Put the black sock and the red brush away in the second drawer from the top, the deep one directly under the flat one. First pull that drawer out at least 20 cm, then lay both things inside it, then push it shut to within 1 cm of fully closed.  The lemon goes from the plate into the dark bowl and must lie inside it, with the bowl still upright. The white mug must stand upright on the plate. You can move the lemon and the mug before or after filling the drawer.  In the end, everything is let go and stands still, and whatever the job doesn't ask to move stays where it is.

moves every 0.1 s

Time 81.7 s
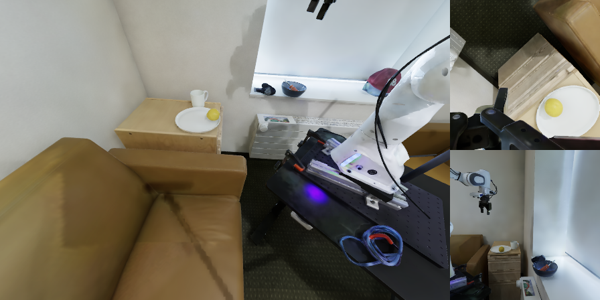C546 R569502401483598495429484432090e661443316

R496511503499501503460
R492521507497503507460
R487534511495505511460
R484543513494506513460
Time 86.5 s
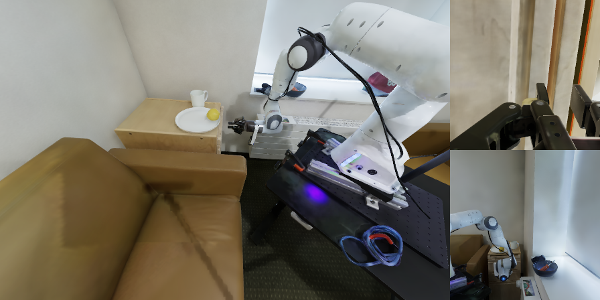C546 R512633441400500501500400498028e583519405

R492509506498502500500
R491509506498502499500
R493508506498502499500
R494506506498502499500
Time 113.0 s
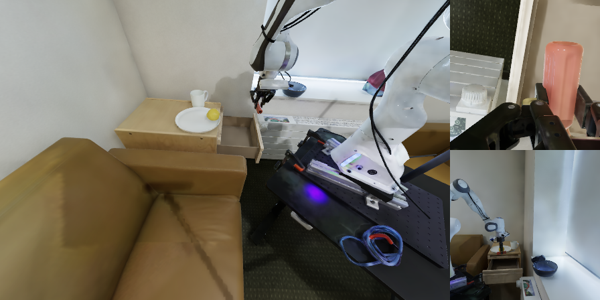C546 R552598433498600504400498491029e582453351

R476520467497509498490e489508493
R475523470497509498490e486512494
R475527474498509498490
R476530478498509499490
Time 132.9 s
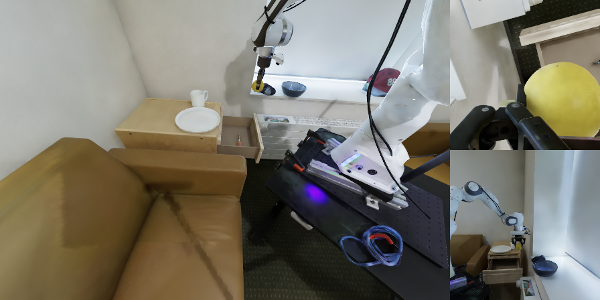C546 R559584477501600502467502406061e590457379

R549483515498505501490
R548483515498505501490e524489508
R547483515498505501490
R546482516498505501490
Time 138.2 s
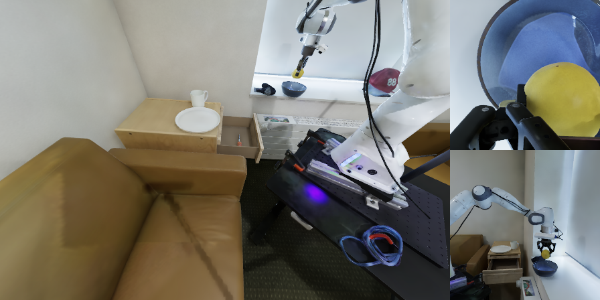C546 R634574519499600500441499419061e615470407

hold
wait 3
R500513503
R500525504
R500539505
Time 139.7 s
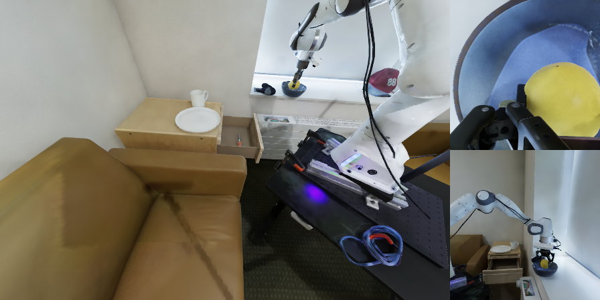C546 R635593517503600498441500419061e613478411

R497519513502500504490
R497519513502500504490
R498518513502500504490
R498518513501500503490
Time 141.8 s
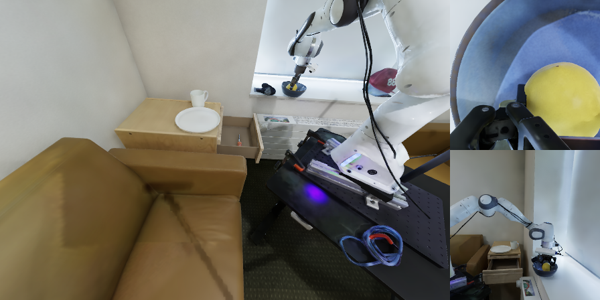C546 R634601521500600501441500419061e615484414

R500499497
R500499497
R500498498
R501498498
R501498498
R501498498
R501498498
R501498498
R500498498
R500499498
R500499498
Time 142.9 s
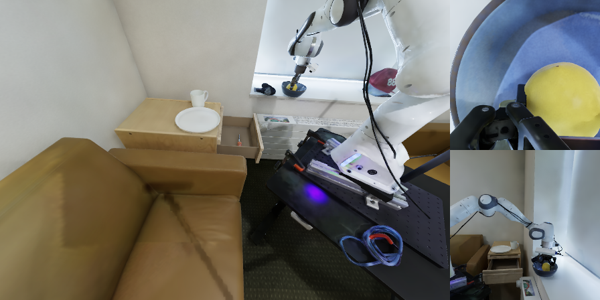C546 R634601521499600500441500419061e615484414

hold
hold
hold
hold
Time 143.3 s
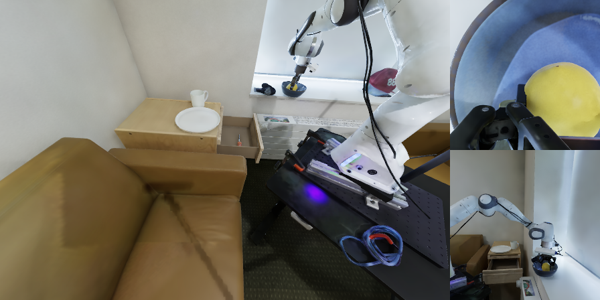C546 R634601520499600500441499419061e615484414

R499500500500500500523
R500500501500500499523
R500500501500500499523
R501500501500500500515
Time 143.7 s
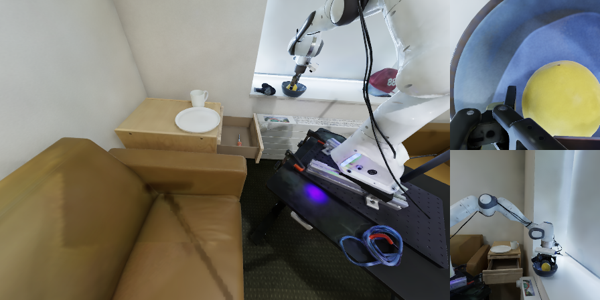C546 R634600520500600500441500419080e614483414

R501501500500500500507
R501502500
R501503500
R501503500
R501502500
R500502500
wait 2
R500489502
R500476503
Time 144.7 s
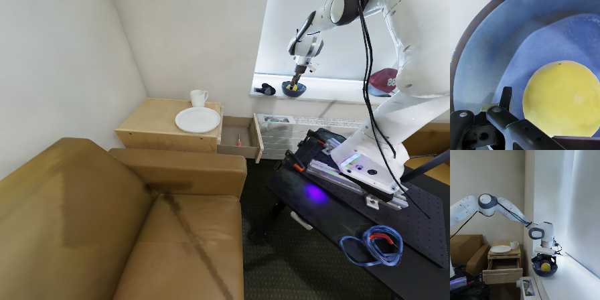C546 R634600520499600500441500419084e615483414

R499456505500500500477
R499438506500499500477
R496431504502495501480
R493432501504492501490
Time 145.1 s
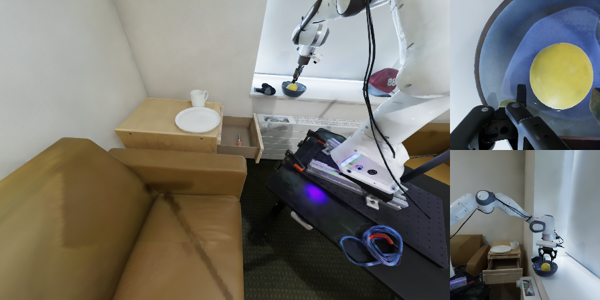C546 R634585523498600502443500418061e615477411

R479451496505490502500
R468469490505489502500
R457488486505489502500
R452499487507489502500
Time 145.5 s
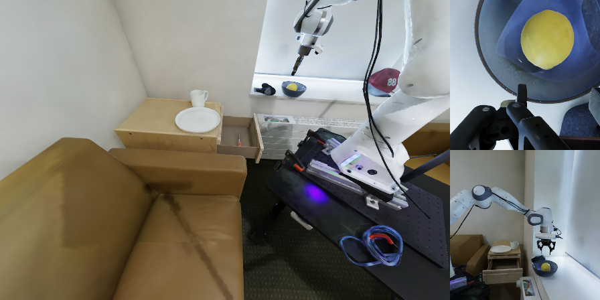C546 R625574522494600506452502413060e614469406

R450504489508489502500
R451505490508489503500
R452503491508489504500
R452501492508489505500
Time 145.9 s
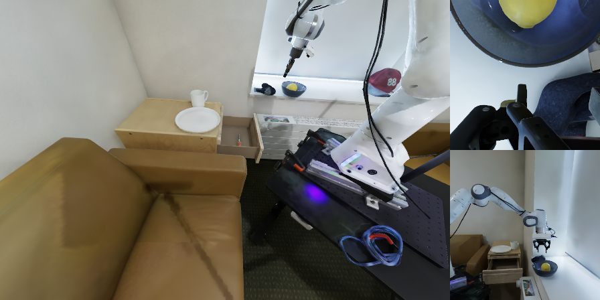C546 R609577519490599511462507408060e610466402

R453499493509490505500
R453499493509490505500
R452499493509490505500e499488489
R454499493508490505500e500490491
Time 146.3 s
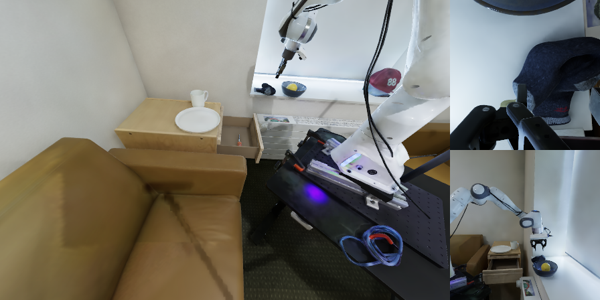C546 R595578517485597517472512405060e608464399

R467498495506493504500
R474497496506494504500
R479497498506495503500
R480497498506496503500
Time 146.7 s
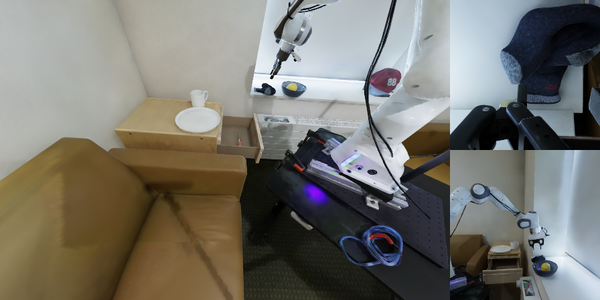C546 R585579516481596519479515403060e607463398

R483497499505497503500
R485497499504497503500
R488497499504498502500
R489497500504498502500
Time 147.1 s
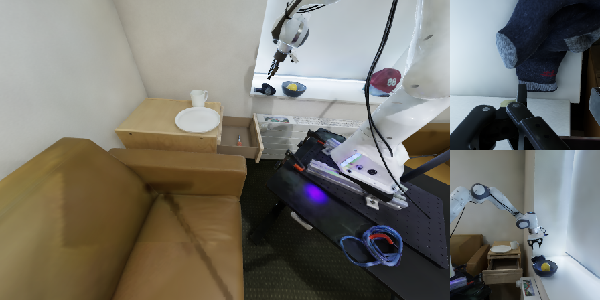C546 R580579515479595521483517403060e607463398

R490497500504499502500
R490497500503499502500
R491497500503499502500
R491497500503499502500
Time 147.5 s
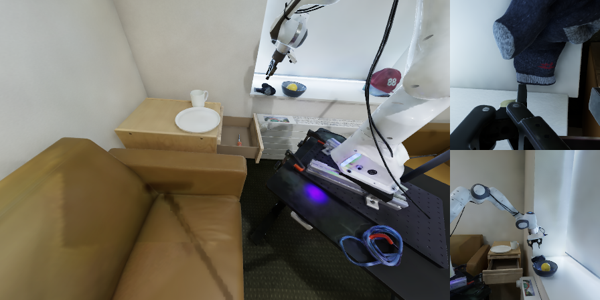C546 R577579514477595522484518403060e607463398

R494497501503499502500
R496497501503500502500
R499496502
R500496502
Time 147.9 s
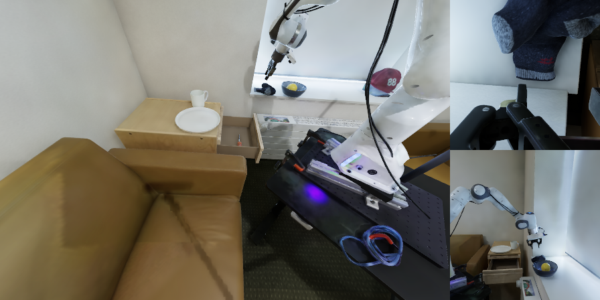C546 R576580514476595522485519403060e606463398

R500496502
R500496501
R500497501
R501498500
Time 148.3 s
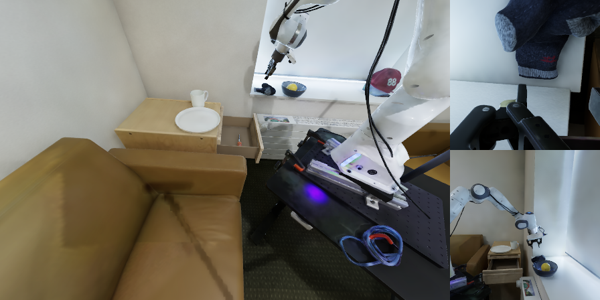C546 R576579515476594524485521403060e607463397

hold
hold
hold
hold
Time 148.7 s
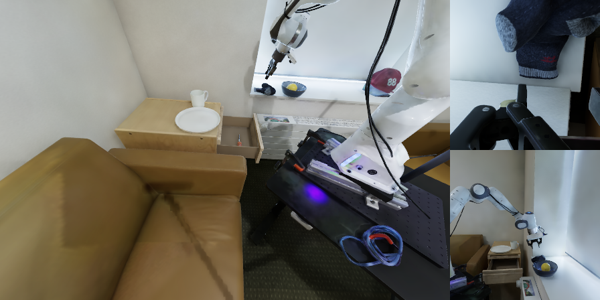C546 R576579514475594524484521403060e607462397

hold
R495511504500498500500
R491522507500497501500
R487535511500495502500
R485546517500495502500
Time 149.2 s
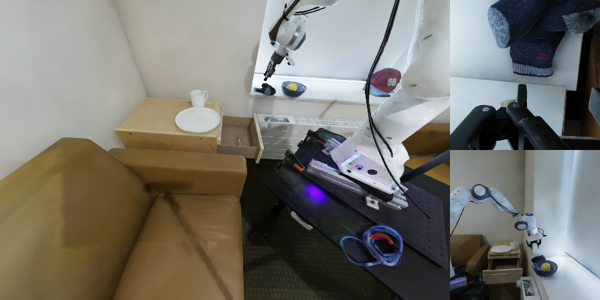C546 R574583513473593523487520403060e607464399

R484551522501495501500
R483553526501496501500
R483549526
R484544525
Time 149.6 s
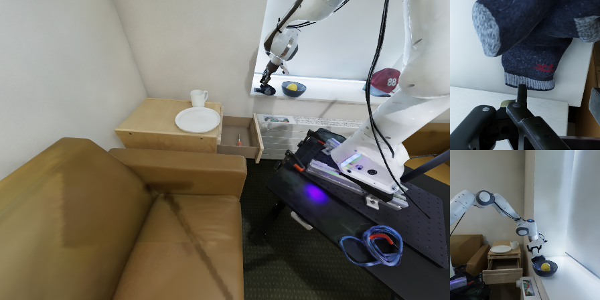C546 R570596516471593521491520402060e606473405

R487536523
R489529521
R491522518
R493518516
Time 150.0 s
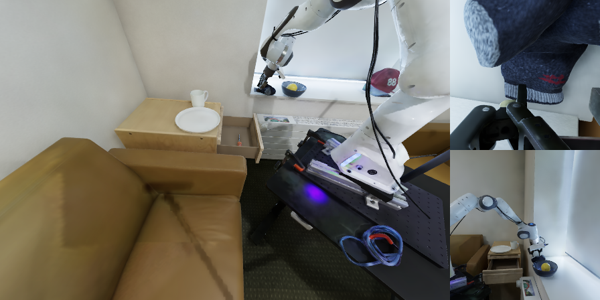C546 R568602519471593522491520402060e604479408

R494514514
R495513512
R495512511
R496512510
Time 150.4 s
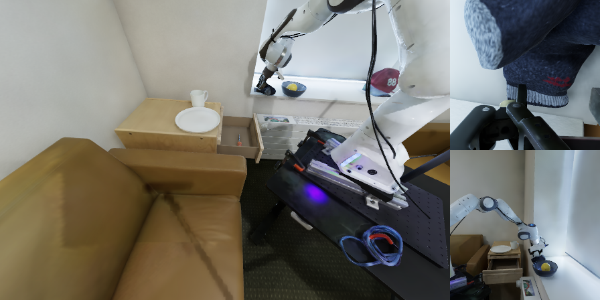C546 R567604520471593522491520402060e604481409

R496511510
R496511510
R497510509
R497510509
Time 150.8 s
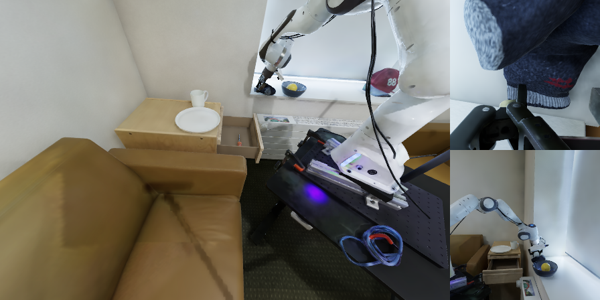C546 R567605520471593522491520402060e604482410

R497509509501500500460
R497509508501500500460
R498508507500500500460
R498509503499500500460
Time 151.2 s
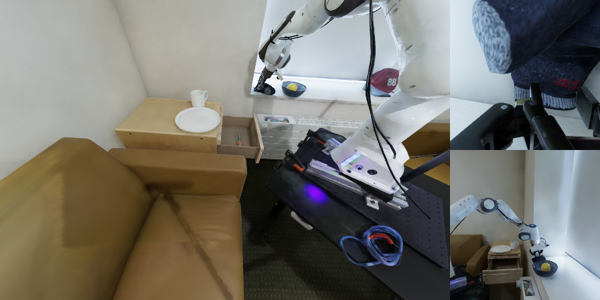C546 R566605522470593524491522403034e604484410

R499509500499500500462
R500510498498500499472
R501509497498500499481
R503510497498500499489
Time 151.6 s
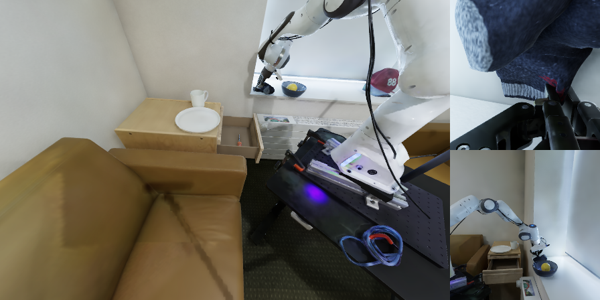C546 R565605523470592524491522403012e604484411

R503508497498500499489
R503508496498500499489
R503508496
R503508496
R503508496
R503508496
R503508496
R503508496
R503508496
R503508496
R505498495
R508488493
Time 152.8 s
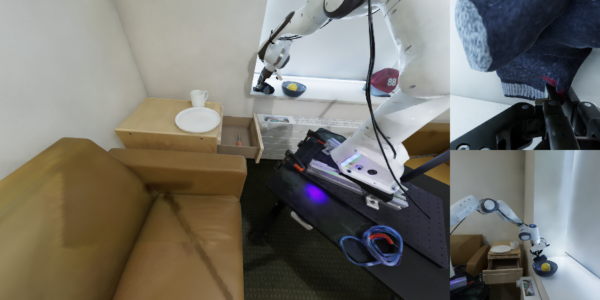C546 R565605523470592524491522403012e604484410

R512468489
R517448485
R520432478498500499490
R520423470497500499491
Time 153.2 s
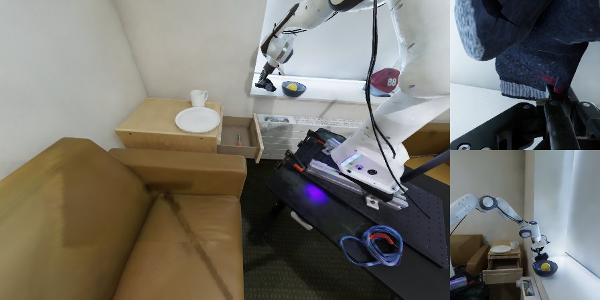C546 R568595525470592525490523403010e605479408

R516439468497499499491
R513447462496499498491
R512455457496499497491
R511463459496499497491
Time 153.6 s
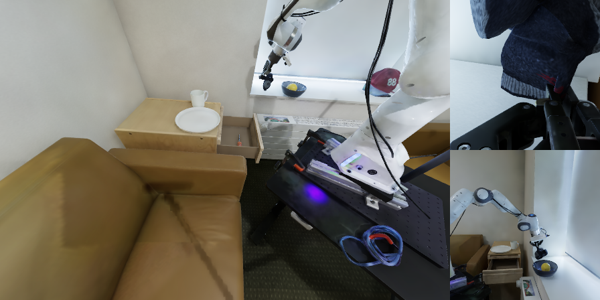C546 R570580520468592525491523403010e607467402

R509468461497500497491
R509476468497501497491
R509484474497501497491
R509489479497501497491e508483486
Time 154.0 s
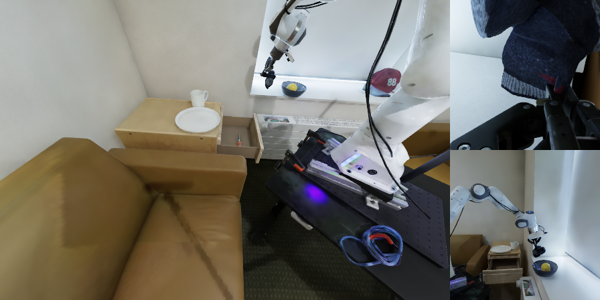C546 R571575515469592524492523403010e608462397

R508492482497501498491
R507492484497501498491
R506491486498502499491
R504490488
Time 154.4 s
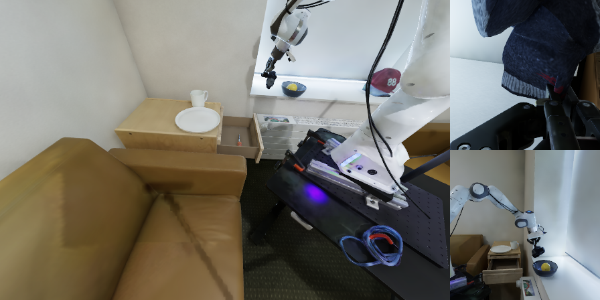C546 R572575513470593523492522403010e609460396

R503492490
R502495494
R501499497
R500502500
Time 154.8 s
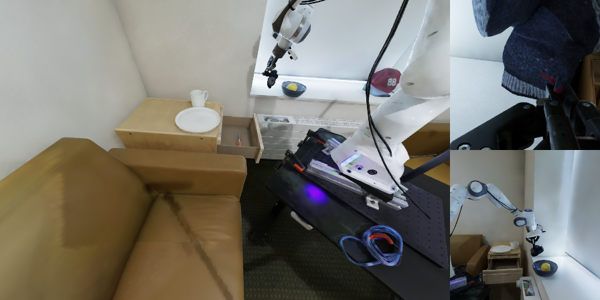C546 R573572511470593523491521403010e611458394

R500503502
R499503503
R499502504
R499502504
R499502504
R499502504
R499502504
R499502504
R499501504
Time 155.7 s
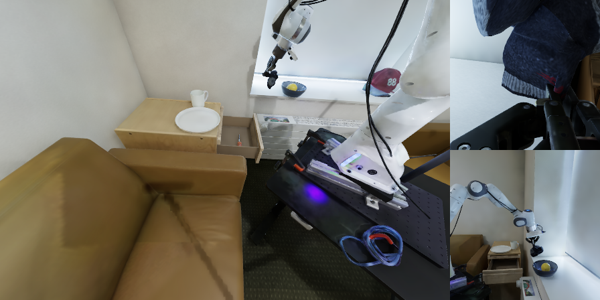C546 R573573510471593522491521403010e611458394

R499501504
R499500503
R500500502
hold
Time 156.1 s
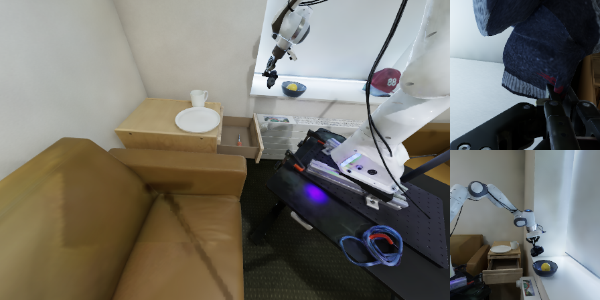C546 R572573511471593523491521403010e610458395

hold
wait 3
R498500488497506500491
R496500476495512500491
R494500461493518500491
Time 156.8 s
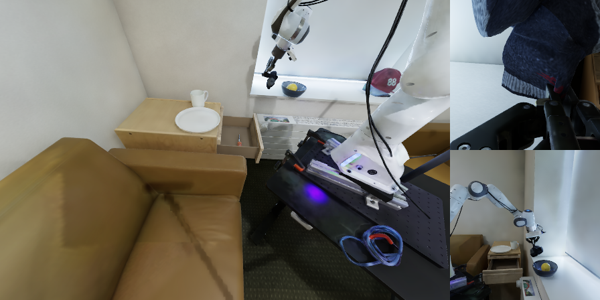C546 R572574510471593522484518403010e609458394

R494500449492522500491
R495497442492524500491
R497495438492525500491
R498495437492526500491
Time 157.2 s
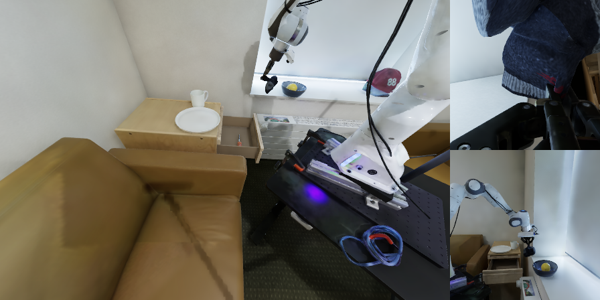C546 R567576497476595519462509408010e606454387

R497495438492526500491
R495497439492526500491
R492499441492526500491
R489501443492527500491
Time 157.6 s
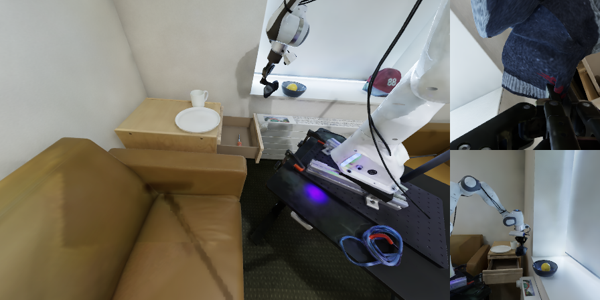C546 R563576482480597516439501421010e604450379

R487502445492527500491
R485504448493527501491
R483505451493526501491
R481507454493526501491
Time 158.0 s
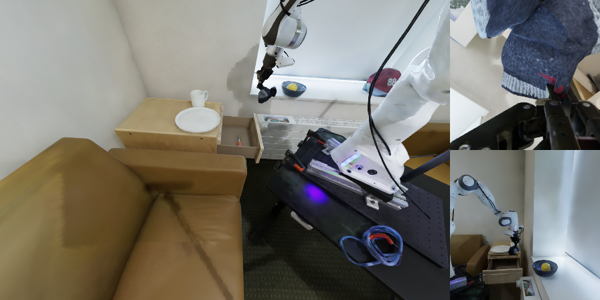C546 R556579469484598512420494440010e602448374

R479508456492526501491
R476509459492526501491
R475510461492526501491
R474514464491527500491
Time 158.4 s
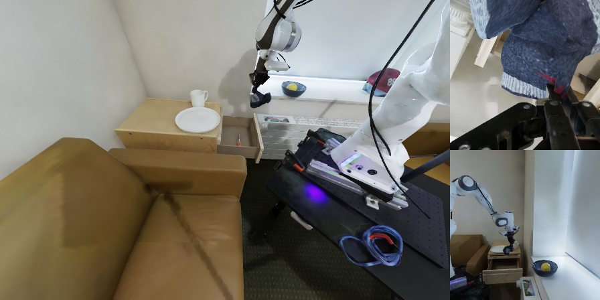C546 R546582458485598508408489463010e598448370

R474518465491527500491
R474523468490527500491
R474527471490527501491
R475532476491523501491
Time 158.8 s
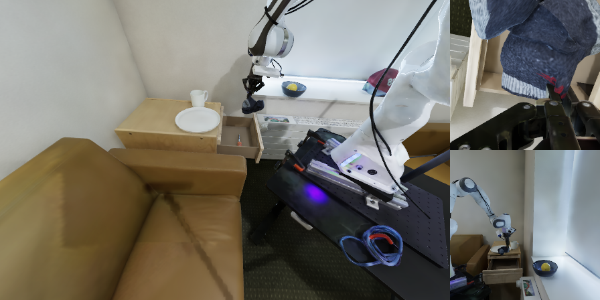C546 R538589448486599504402487488010e593451368

R475536479493519501491
R478542484495512500491
R481545488497507500491
R485548495499504500491e475529517
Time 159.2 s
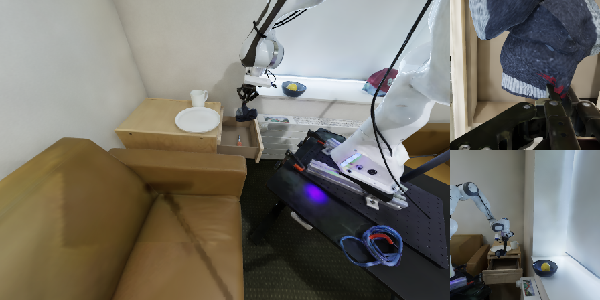C546 R532600442487599499401487500010e585457370

R489550499500503501491e478531520
R494551503501503501491
R497551506
R497551509
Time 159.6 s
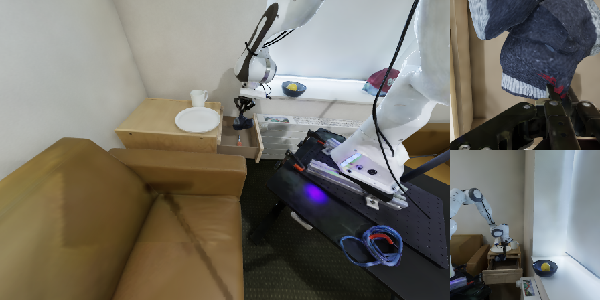C546 R531615441488599500401488503010e579466376

R497551510
R497550515
R497549518
R497548524
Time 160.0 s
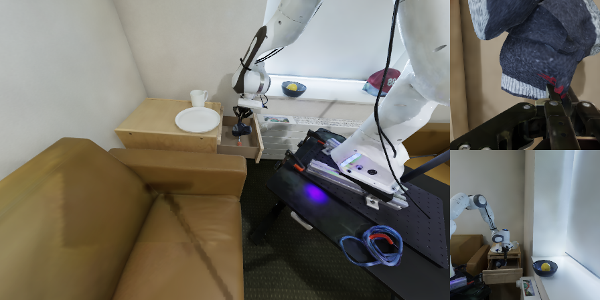C546 R531629444488599500401488504010e575476382

R497546527
R497544531
R497542533
R497531526
